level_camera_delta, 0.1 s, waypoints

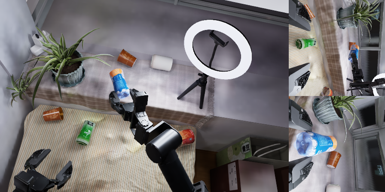R 26 853 462, -34 37 87, 94 16 30, 66. L -186 877 184, 42 38 83, 89 0 -45, 82. Camera 1144, 13 88 46, 99 -15 0

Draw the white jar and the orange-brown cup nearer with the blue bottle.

R505501549503504498494 L500499500501500500500
